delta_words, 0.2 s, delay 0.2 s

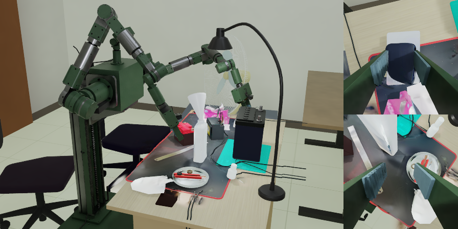R 29 650 1520, 44 89 8, 25 -4 -97, 47. L 426 712 1992, 34 92 -21, -53 0 -85, 42. Camera 802, 0 34 94, 100 0 0

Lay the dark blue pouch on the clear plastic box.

R right 0 open 1 L right 1 down 4 near 4 tipaway 0 close 17
